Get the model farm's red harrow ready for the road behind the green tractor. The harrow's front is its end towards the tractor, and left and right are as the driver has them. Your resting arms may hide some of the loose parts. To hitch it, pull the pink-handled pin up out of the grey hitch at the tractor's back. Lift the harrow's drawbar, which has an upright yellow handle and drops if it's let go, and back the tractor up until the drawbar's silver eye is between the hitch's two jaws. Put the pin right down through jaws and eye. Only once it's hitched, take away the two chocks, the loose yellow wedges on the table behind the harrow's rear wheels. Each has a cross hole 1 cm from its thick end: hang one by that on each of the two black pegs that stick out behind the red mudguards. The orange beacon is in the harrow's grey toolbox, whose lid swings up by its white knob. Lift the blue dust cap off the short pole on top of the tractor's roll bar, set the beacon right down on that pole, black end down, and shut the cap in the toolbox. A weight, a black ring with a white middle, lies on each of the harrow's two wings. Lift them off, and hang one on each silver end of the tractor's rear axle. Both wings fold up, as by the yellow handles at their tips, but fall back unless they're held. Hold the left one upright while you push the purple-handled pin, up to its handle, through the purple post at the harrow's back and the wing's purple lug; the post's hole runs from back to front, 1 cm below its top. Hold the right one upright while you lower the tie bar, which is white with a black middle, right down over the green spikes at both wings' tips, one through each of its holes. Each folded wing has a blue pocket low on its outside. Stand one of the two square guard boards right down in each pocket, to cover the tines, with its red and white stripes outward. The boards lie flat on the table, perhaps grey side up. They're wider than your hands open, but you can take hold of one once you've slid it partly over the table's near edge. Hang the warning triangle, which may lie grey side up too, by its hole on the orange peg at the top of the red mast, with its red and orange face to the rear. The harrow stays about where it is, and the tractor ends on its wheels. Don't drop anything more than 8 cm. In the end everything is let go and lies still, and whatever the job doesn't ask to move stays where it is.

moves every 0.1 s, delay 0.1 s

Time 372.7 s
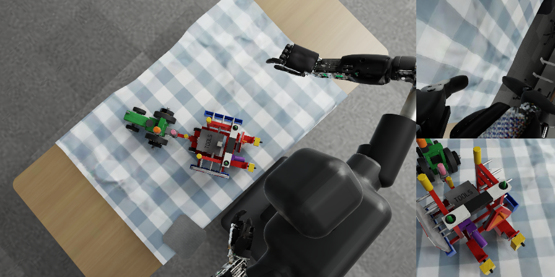C584 R551741338431568524431428507042e638686309 L526724216517452586468580550026e474684152

L496511482496484490500e511515481
L495511482496483490500e519512468
L493512481495482489505
L493513480495482490505
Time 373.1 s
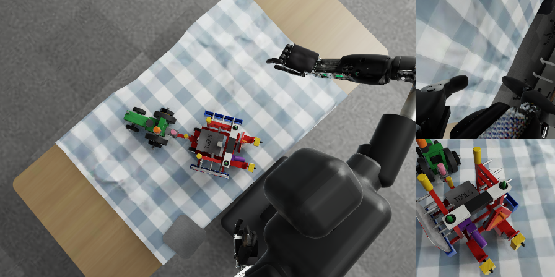C584 R551741338431568524431428507042e638686309 L523728208485456589470587539027e480690143

L492514480495482490505
L491516479495482490500
L489517480496482491500
L488519480495482490500
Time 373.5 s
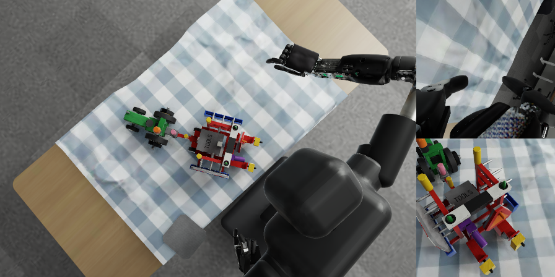C584 R551741338431568524431428507042e638686309 L519733201461463584473592528029e487692135

L486521481495483491505
L484523482496483491505e524500481
L482525484497484492505e527500481
L482527482496484492500
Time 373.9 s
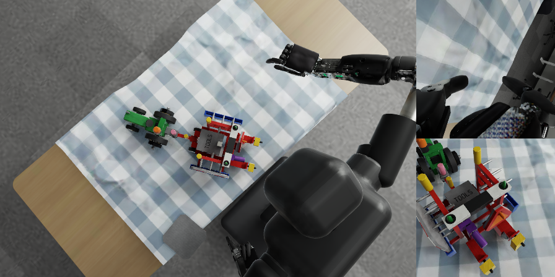C584 R551741338431568524431428507042e638686309 L513742193437475573480597517031e494693129

L486520488497489494500
L485520490498491495505
L481525490498490495505e522505489
L479527490497489495500e527507487
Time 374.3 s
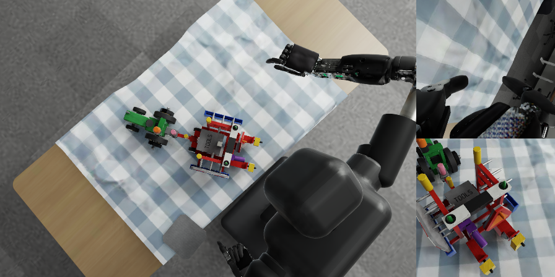C584 R551741338431568524431428507042e638686309 L506752188424484563488599510033e500695125

L488516491498492496500
L487517494499494497500
L482524493498493496500
L479526494498492496500e523514494
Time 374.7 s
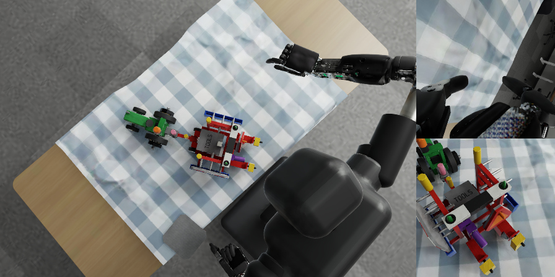C584 R551741338431568524431428507042e638686309 L499761184416492553493600505033e507697122

L484518496499494498500e526511493
L488515494499495498505
L488515497499496498505
L488514499499497499505e515512498
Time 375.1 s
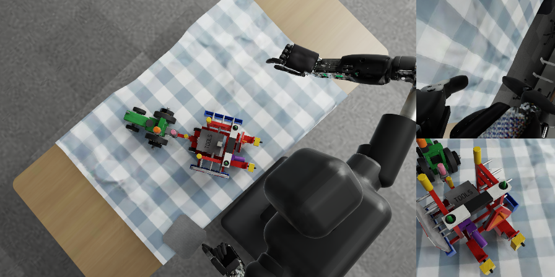C584 R551741338431568524431428507043e638686309 L493769182412497547497600502034e514702121

L491511499500498499500e519511497
L493509497500497499500
L494507498
L495505500500498499500
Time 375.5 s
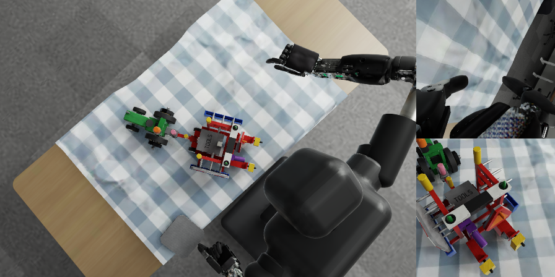C584 R551741338431568524431428507043e638686309 L490773181410498544498600501036e519706120

L495505500e515507499
L495505500e518507499
L497505498499498499500
L496505499
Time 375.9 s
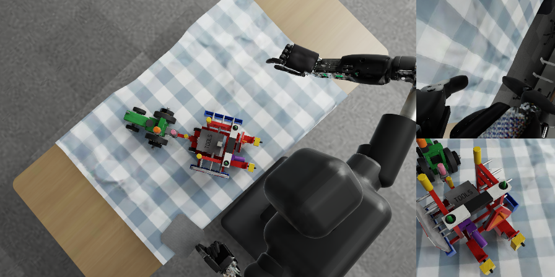C584 R551741338431568524431428507043e638686309 L488775181410499543500600500036e523708120

L497502500
L498500501e508503500
Le508503500
hold
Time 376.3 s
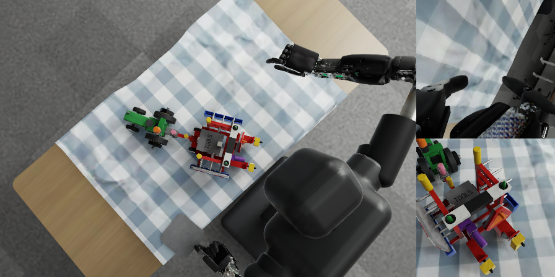C584 R551741338431568524431428507043e638686309 L487776181409500542500600500036e524709120

hold
hold
L495499499501501500488
L491498497501502500488
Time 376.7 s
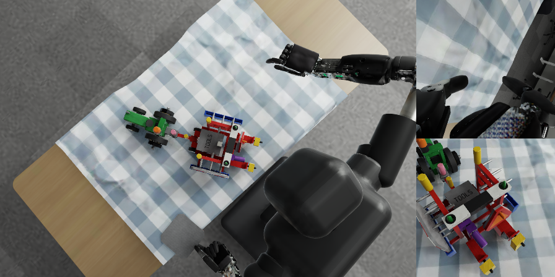C584 R551741338431568524431428507043e638686309 L487776181409500542500600500036e525709120

L490497496500502501495
L494498497e506499499
L495499499e509501499
L495500500
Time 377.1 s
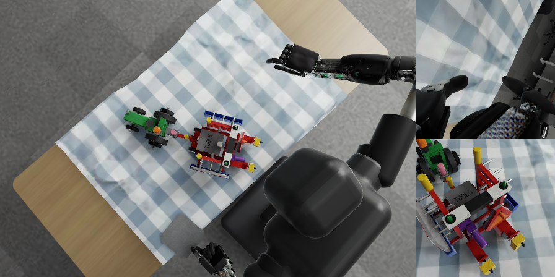C584 R551741338431568524431428507043e638686309 L484775180410499544500600501030e524708120

L494500501
L493500501
L493500501
L495500501e507503500
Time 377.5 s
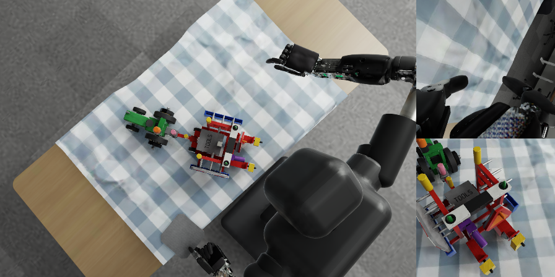C584 R551741338431568524431428507043e638686309 L481775180410499544500600501030e525708120

L497500500499500500473e508503500
L500500499500499500473
hold
hold
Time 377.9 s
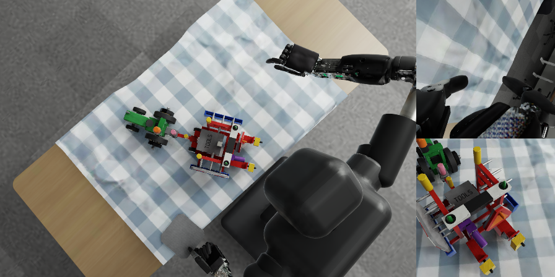C584 R551741338431568524431428507043e638686309 L480775180410500544500600500005e527709120

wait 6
L500491500
L500482500
L503474505501503507500
L507470510502505513500
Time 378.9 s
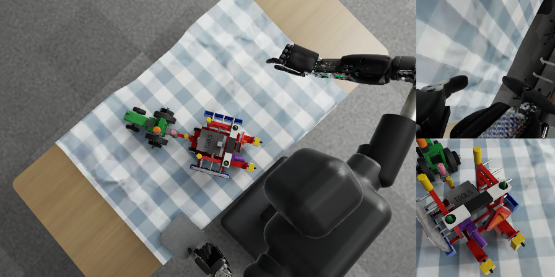C584 R551741338431568524431428507043e638686309 L481770181410497544497600501005e527706119

L510469513502505516500e509494498
L511469514503505517500e510497499
L511470514504505517500
L511470515504505518500
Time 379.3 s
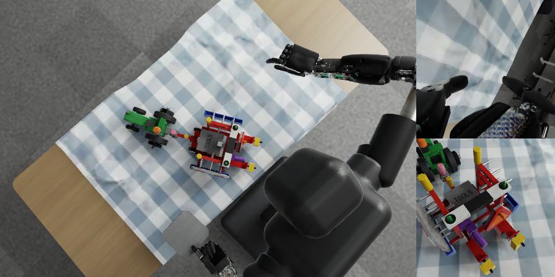C584 R551741338431568524431428507043e638686309 L485756187419471552470595507005e530704118

L511470515504505518500
L511471515504504518500
L510472516504505518500
L510472518504506517500
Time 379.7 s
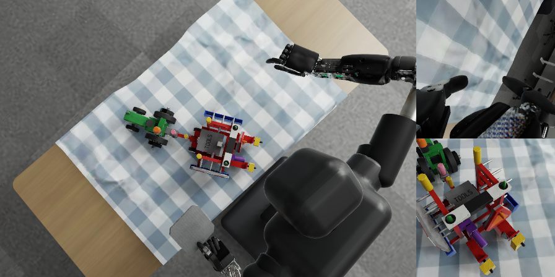C584 R551741338431568524431428507043e638686309 L489745193432451555449585513005e530704118

L510473519503507517500
L511474520503507518500
L511475522502508518500
L511476524501508517500
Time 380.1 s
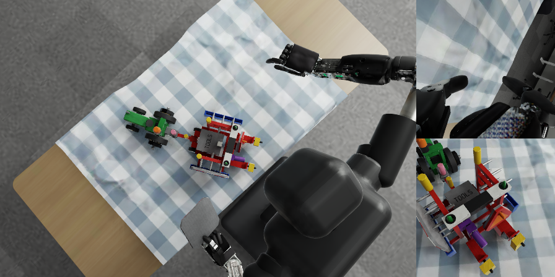C584 R551741338431568524431428507043e638686309 L494734200453434558430568522005e527706119

L511477525501509517500e494512504
L511478525501510517500e495514505
L510480525500509516500
L510480526499510516500
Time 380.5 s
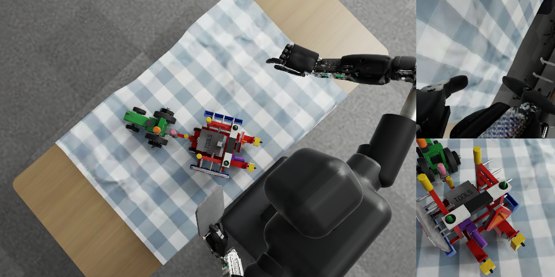C584 R551741338431568524431428507043e638686309 L499725211479425563419549532005e523710121

L511481528499511516500
L511482528498511516500
L511483529498512516500
L512484529497512516500
